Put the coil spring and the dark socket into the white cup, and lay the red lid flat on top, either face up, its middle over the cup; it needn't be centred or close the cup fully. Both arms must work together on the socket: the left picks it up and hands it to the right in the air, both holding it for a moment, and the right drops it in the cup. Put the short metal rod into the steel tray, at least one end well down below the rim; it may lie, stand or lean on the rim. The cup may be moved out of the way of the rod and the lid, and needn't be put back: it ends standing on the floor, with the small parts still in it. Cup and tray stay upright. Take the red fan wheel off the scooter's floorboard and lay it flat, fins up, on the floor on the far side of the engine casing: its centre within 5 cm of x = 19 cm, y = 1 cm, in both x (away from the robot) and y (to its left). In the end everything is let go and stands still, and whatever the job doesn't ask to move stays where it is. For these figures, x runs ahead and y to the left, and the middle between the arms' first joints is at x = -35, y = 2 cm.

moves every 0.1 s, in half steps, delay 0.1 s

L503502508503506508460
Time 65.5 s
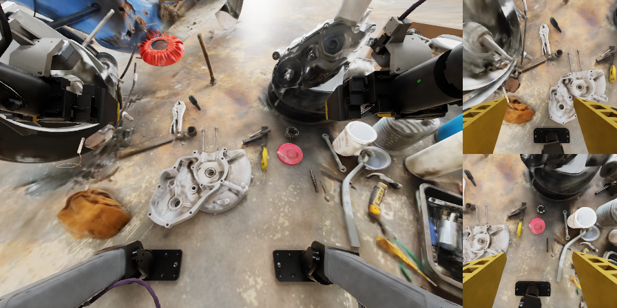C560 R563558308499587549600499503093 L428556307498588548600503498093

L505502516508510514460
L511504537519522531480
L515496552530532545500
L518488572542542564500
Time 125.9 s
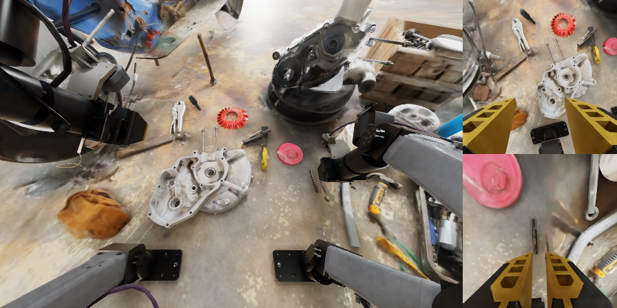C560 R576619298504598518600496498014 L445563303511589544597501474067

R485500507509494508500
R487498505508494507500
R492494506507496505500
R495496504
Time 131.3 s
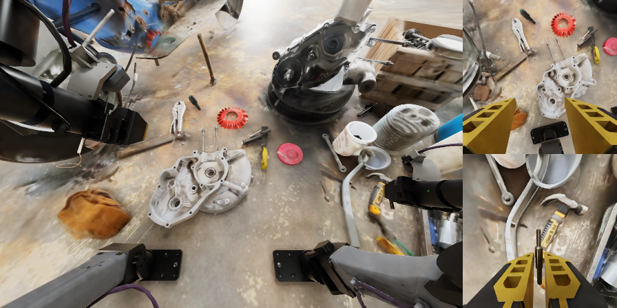C560 R618614281509595529597499474010 L445563303511589544597501474067

R638458443517502502490
R641462443518504501490
R640468442519506498490
R640474442519508498490
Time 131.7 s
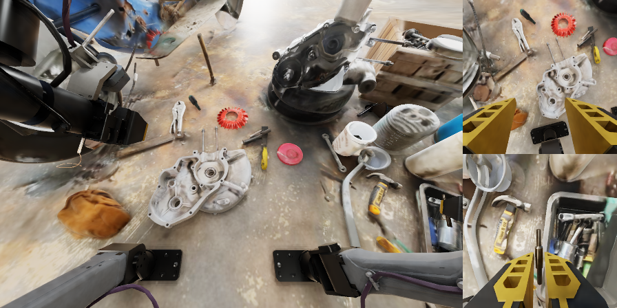C560 R646609269514593533594498466010 L445563303511589544597501474067

R641478443519508498490
R636484447517508499490
R626492450517510499490
R592518461516508500490
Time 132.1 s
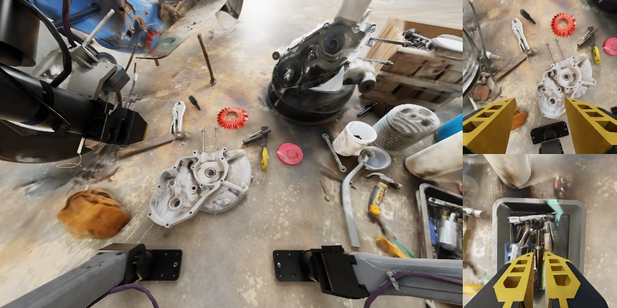C560 R674608258522590537590495458010 L445563303511589544597501474067

R565540472514504502490
R527564489512500506490
R514572499511498504490
R505560506508498501490
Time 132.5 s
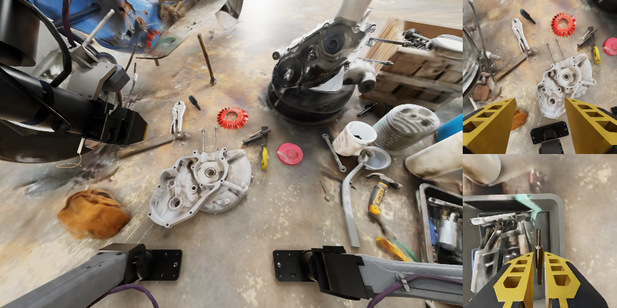C560 R685616251523589538588497453010 L445563303511589544597501474067

R508548507509496498490
R511536507508496497490
R511528507508496497490
R505520506508496497490
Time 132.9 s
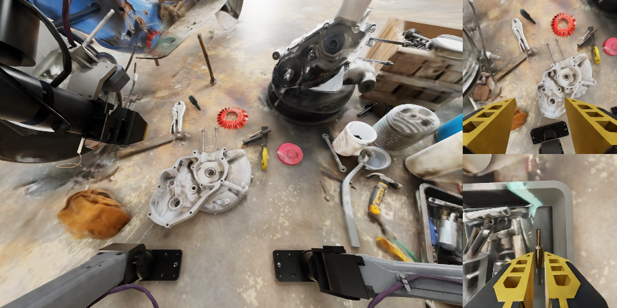C560 R685624251523589539588498453010 L445563303511589544597501474067

R502512506506498498490
R502508506507498499490
R502502506507498499490
R504500505507498499490
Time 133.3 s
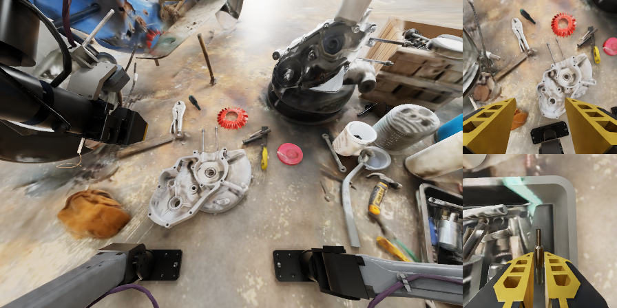C560 R685626251523589539588498453010 L445563303511589544597501474067

R502500506507498499490
R502500506507498499490
R501500504
hold
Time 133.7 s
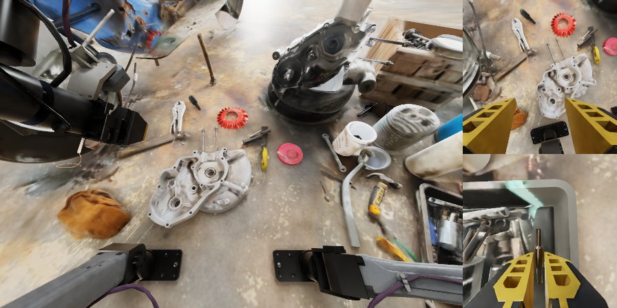C560 R685626253523588541588499453010 L445563303511589544597501474067

hold
hold
hold
hold
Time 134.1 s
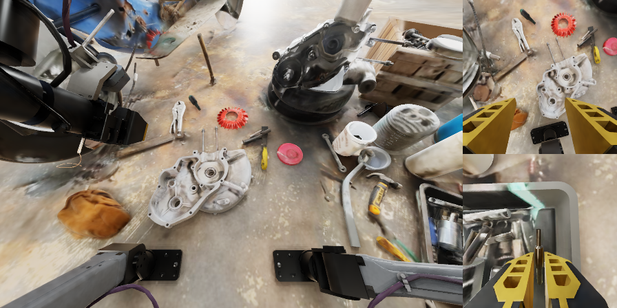C560 R685626253523588542589499454010 L445563303511589544597501474067

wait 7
R502500499499500498514
R502500499499500498513
R502500499497500500511
hold
hold
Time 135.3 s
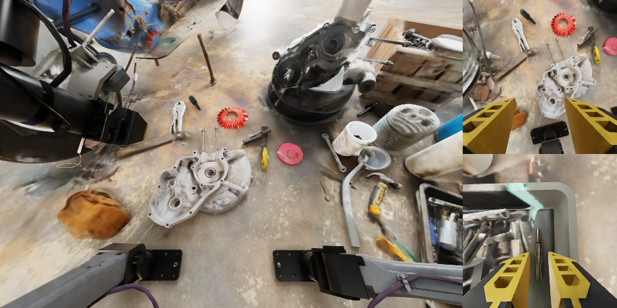C560 R686626253523588542589499454022 L445563303511589544597501474067

hold
hold
hold
hold
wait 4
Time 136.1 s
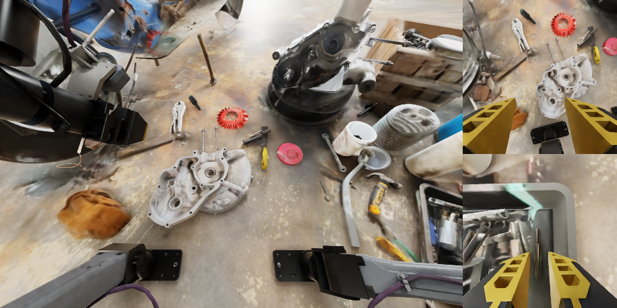C560 R686625253524588542589498454022 L445563303511589544597501474067

hold
hold
hold
R498482501
R498462501
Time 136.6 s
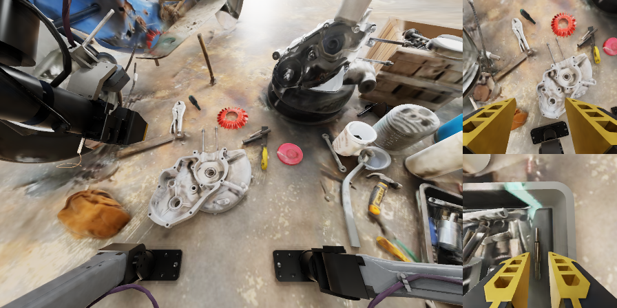C560 R686625252524588541589498454022 L445563303511589544597501474067

R490428503
R479404506501498502500
R439414522499494506500
R407420537498490507500
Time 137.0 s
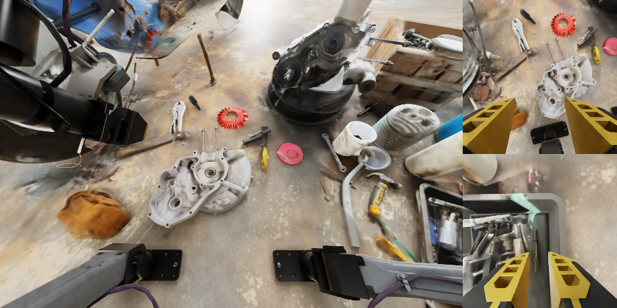C560 R686618252524588541589497454022 L445563303511589544597501474067

R363430559495484507500
R342430577494478502500
R333438585493478495500
R342446583494478489500
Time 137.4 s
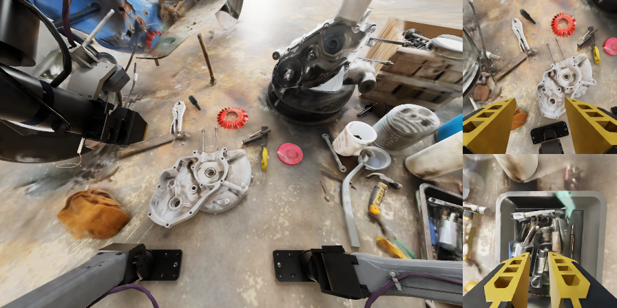C560 R664613261512591540592506461022 L445563303511589544597501474067

R348460578497482487500
R355470575499486486500
R353480574500490487500
R353484574501492489500
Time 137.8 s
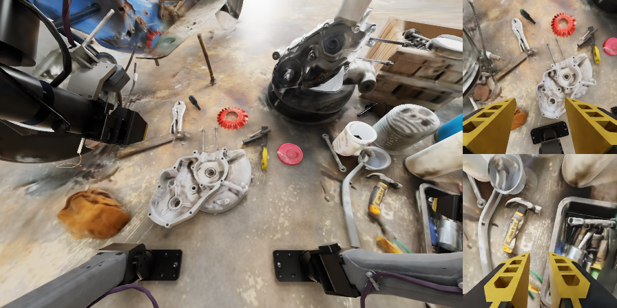C560 R636609274506592539597504475022 L445563303511589544597501474067

R351488576503494490500
R353492574503496490500
R351500573504498492500
R353506572507500492500
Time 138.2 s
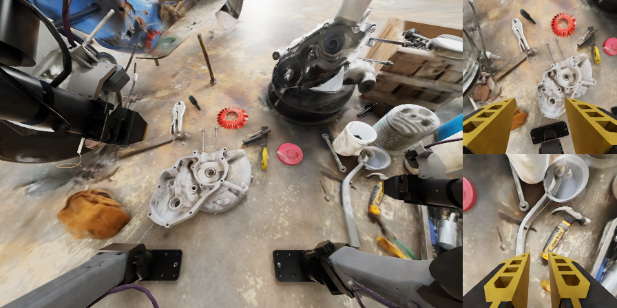C560 R608609287503593538599502488022 L445563303511589544597501474067

R353512572508504494500
R356516572509506493500
R361518573511510494500
R369522572513512495500
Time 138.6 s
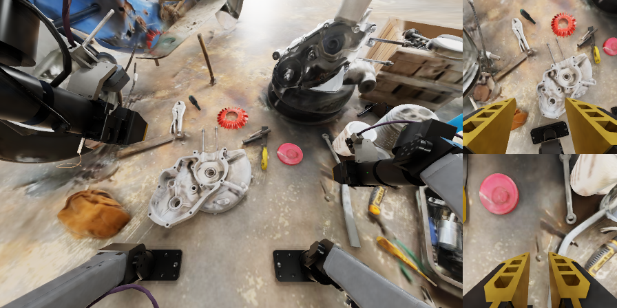C560 R579612298499593537600501500022 L445563303511589544597501474067

R393522568515516496500
R412522563518520496500
R451526554516522498500
R475530543514520499500
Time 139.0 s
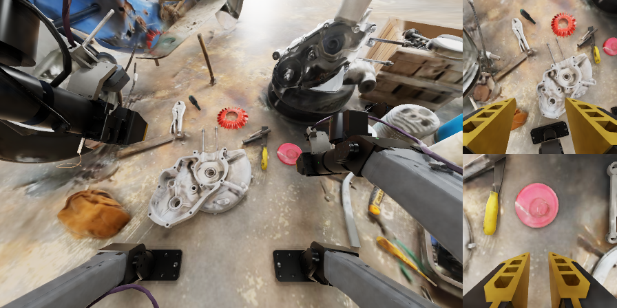C560 R558617307498593537600500505022 L445563303511589544597501474067

R498518530514520499500
R504504522513516497500
R504496515513510497500
R503496510512508499500
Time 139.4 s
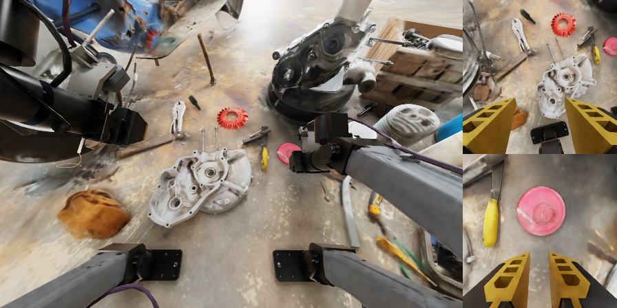C560 R556620311500592539600500500022 L445563303511589544597501474067

R503496508510508500500
R502498506509508498500
R501496504507506499500
R501494504507502499500
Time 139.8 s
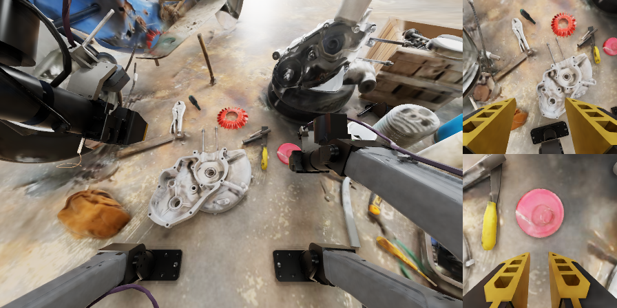C560 R556621311501592540600500497022 L445563303511589544597501474067

R501492504507502499500
R501492502
R501494502
hold
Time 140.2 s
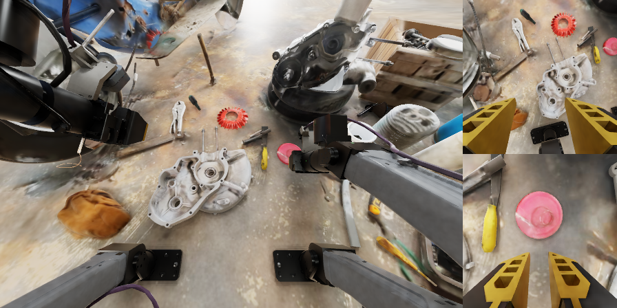C560 R557620312502590543600500496022 L445563303511589544597501474067

hold
hold
hold
R500512503497498500540
R501524507497498500540
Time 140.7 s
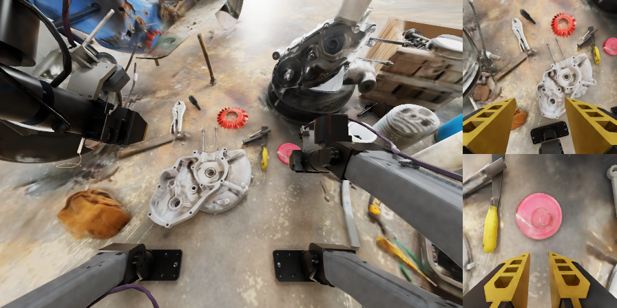C560 R557620312502590544600500496032 L445563303511589544597501474067

R501536512497498500540
R501550512497498500532
R502552516497498500522
R502546522500498500507
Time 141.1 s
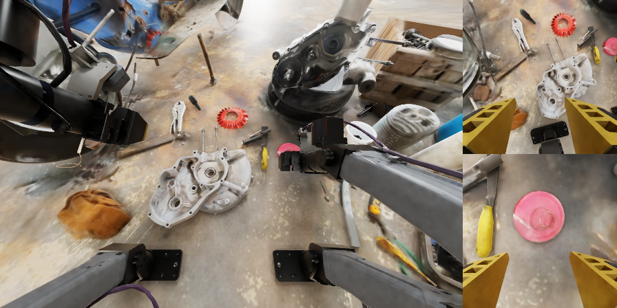C560 R557624313502590543600500496089 L445563303511589544597501474067

R503538530
R503534533
R503528536
R502522539
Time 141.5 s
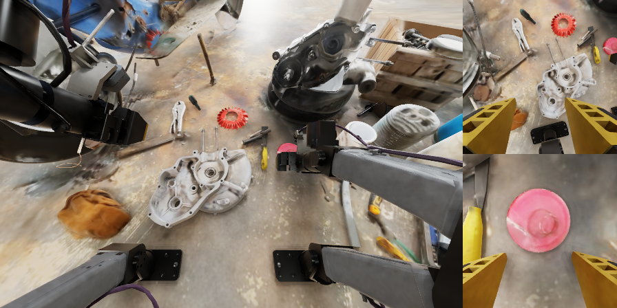C560 R557630316502590543600500496092 L445563303511589544597501474067

R503510543
R504500550
R503496543
R502498529
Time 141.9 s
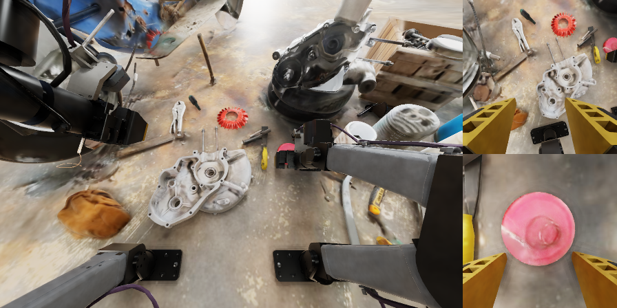C560 R557633320502590542600500496092 L445563303511589544597501474067

R502500516
R501502514
R501502514
R503502513
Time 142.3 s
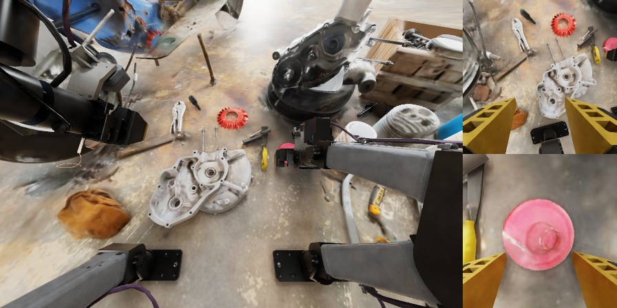C560 R557632321502590543600500496092 L445563303511589544597501474067

R501500512
R501500507
hold
hold
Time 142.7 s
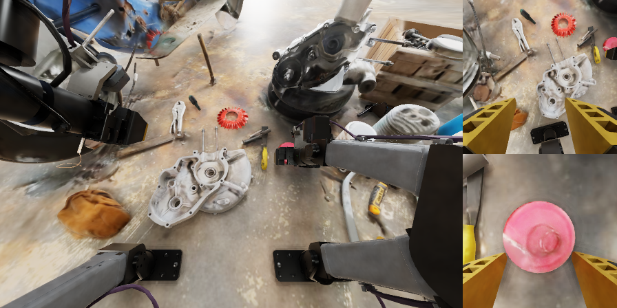C560 R557633323502590543600500496092 L445563303511589544597501474067

hold
hold
hold
R498500501500500500495
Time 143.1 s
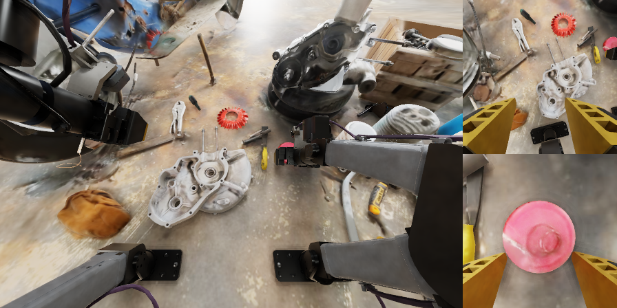C560 R557633323502590543600499496092 L445563303511589544597501474067

R500500500500500500495
R500500500500500500495
R500500500500500500505
hold
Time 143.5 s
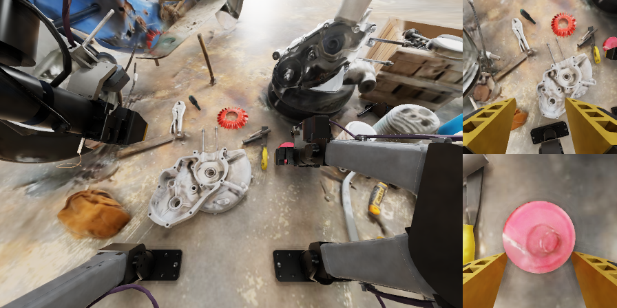C560 R557633323502590543600499496091 L445563303511589544597501474067

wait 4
R500490500
R500482500
R500458497
R501440492
R520404487497508500500
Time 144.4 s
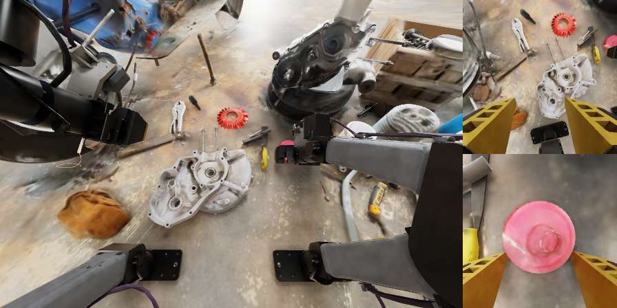C560 R557630324502590544600499496091 L445563303511589544597501474067

R537374486497514500500
R570360486496524501500
R594364480491530502500
R617392475487536503500
